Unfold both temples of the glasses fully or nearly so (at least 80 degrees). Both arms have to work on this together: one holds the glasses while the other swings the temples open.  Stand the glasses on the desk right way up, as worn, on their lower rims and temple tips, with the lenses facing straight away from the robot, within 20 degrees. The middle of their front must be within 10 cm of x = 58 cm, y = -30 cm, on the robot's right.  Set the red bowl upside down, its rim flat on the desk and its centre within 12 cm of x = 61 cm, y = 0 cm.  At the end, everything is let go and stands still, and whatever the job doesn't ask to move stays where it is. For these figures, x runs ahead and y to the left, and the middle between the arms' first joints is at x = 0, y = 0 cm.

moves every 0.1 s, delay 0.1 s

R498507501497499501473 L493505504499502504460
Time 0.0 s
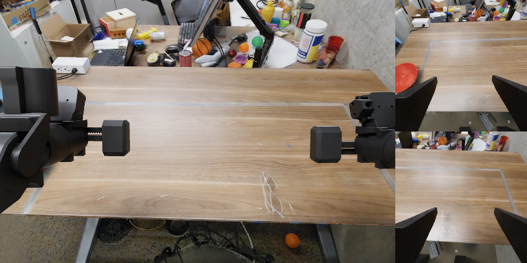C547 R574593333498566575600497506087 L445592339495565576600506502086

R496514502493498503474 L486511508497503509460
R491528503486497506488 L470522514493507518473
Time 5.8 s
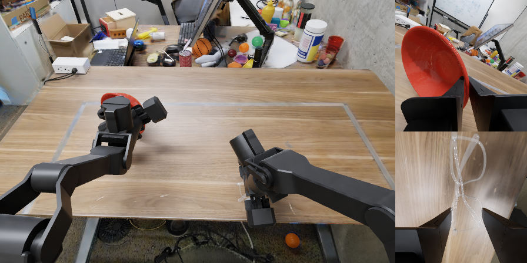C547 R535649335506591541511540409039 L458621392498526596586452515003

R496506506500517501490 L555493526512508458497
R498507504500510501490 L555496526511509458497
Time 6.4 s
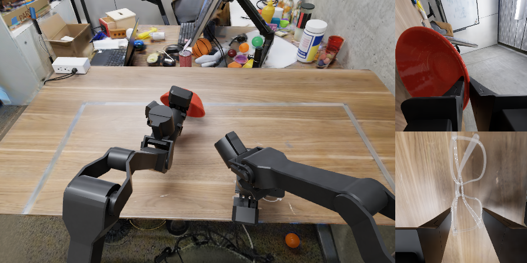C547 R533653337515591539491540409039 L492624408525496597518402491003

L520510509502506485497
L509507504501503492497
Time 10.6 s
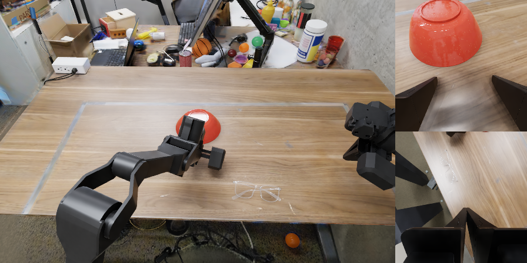C547 R582605333468592521537491592000 L500658379518571568596504471085

R503497498504493499500 L497500490
L499499495
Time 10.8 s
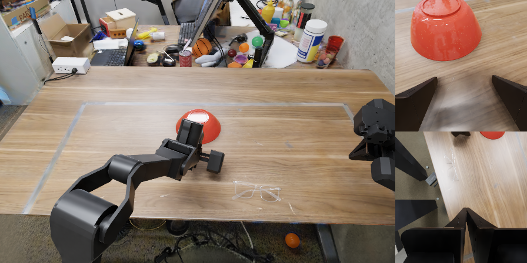C547 R584604332467592522527487595000 L499658377518571568595504471085

L500500498
hold
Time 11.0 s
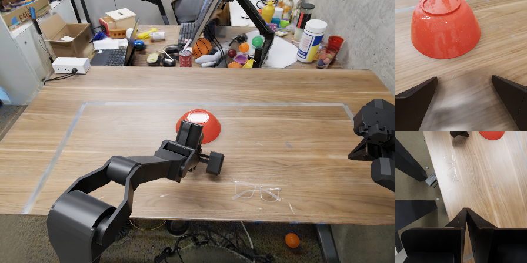C547 R584604332466591523527487595000 L499658376518571568595504470085

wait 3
L499493498500500500492
L498487495500500500492
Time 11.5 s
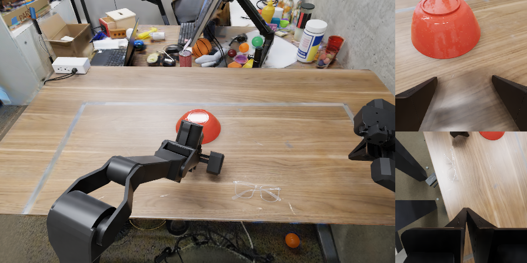C547 R584604332466591523527486595000 L499658376518571568595504471083

L503476489500503503485
L508469484499506507486
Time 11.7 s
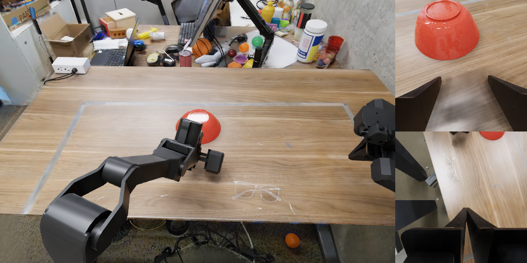C547 R584604332466591523527486595000 L499654374518571568595504470072

L520469478498514515488
L529471474498521521506
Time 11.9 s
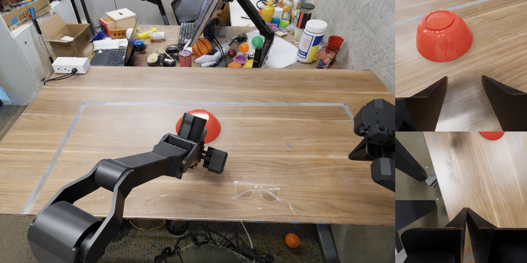C547 R584604332466591523527486595000 L501648371518573566593510465056

L534476469497526525500
L535479468497528526500
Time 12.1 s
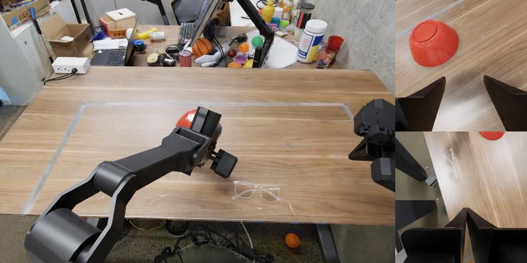C547 R584604332466591523527486595000 L508642366517577562583523450059

L532485466498529526500
L529490464498529526500
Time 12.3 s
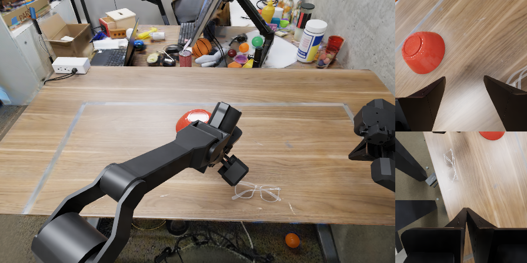C547 R584604332466591523527486595000 L515638359515581557567535434059

L526496463498530526500
L524499463498530525500
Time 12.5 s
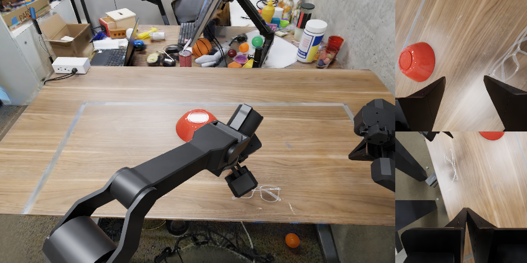C547 R584604332466591523527486595000 L522636352511584553544544422059

L520503463498529524500
L517505465498528523500
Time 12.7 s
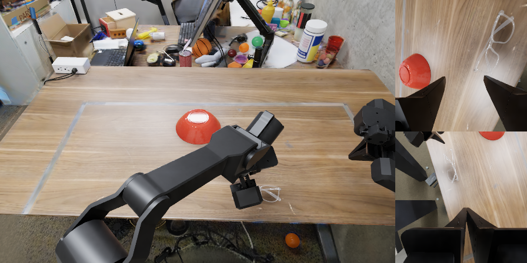C547 R584604332466591523527486595000 L527636345508586550519548414059

L512504474499521516500
L507504483500514511500
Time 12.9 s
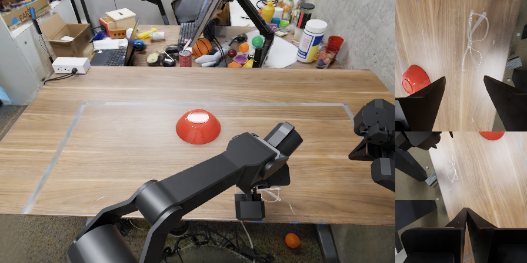C547 R584604332467591523527486595000 L531637338504588548495548412059

L503502493500506505500
L501500498
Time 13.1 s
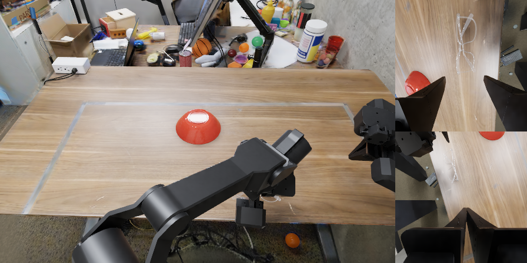C547 R584604332467591523527486595000 L532637335503588547486547413059

hold
hold
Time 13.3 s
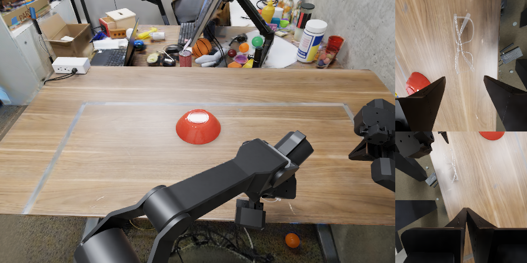C547 R584604332467591523527486595000 L532637335502588547484547413059

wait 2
L501506502
L501511504
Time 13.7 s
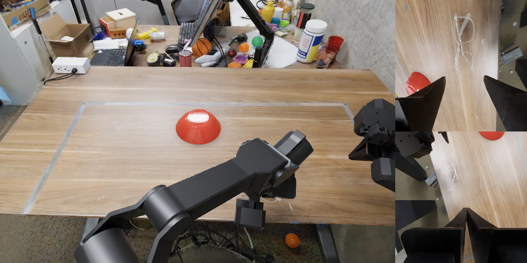C547 R584604332467591523527486595000 L532638335503588547484547413059

L503521508
L504528512499501500500
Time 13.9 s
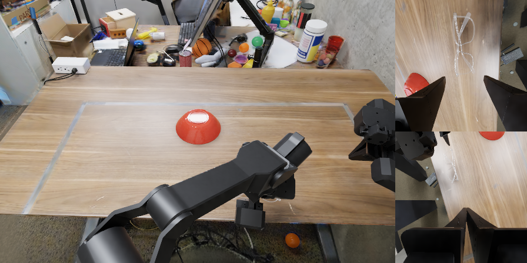C547 R584604332467591523527486595000 L533640336503588547485547413059

L504531513
L503529512
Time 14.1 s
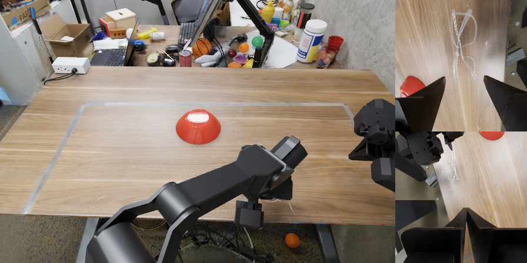C547 R584604332467591523527486595000 L533646339503588547484546413059

L502522509
L501516507
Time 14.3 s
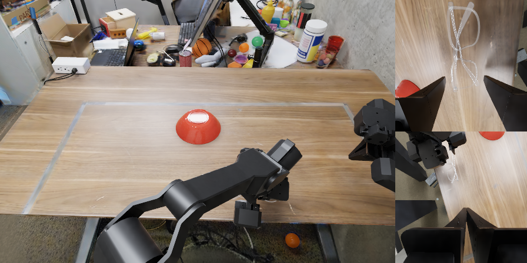C547 R584604332467591523527486595000 L534652341503589546484546413059

L500509504500500499492
L500506503500500499492
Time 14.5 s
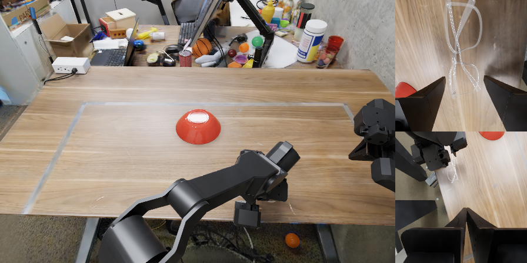C547 R584604332467591523527486595000 L534654342503589546484546413057

L501503501500500500485
L500500501500500500485
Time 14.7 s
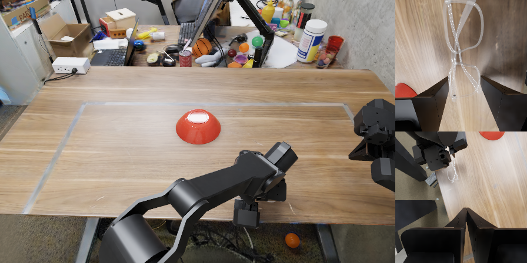C547 R584604332467591523527486595000 L534655342504589546485546413047

L500500500500500500492
L500500500500500500485
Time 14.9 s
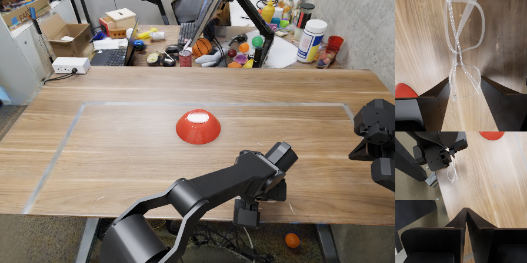C547 R584604332467591523527486595000 L534655342504589546485546413041

L499500500500500500492
L500500500500500500492
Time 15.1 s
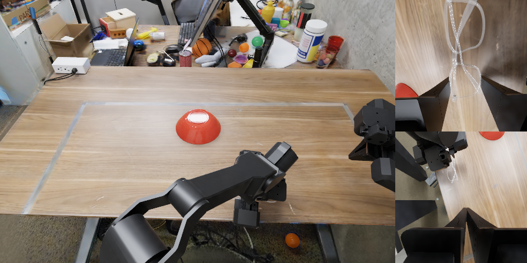C547 R584604332467591523527486595000 L534655342504589546485546413040

L500501500500500500485
L500500500500500500492
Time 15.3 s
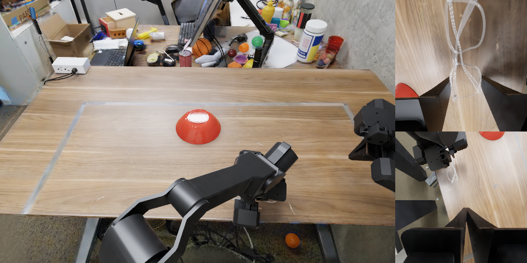C547 R584604332467591523527486595000 L534655342504589546485546413040

L499495500500500501492
L500488500500500500492
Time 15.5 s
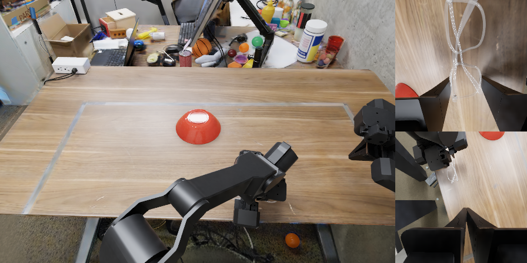C547 R584604332467591523527486595000 L534655342504589546485546413040

L503478502501502498490
L507469505502503497490
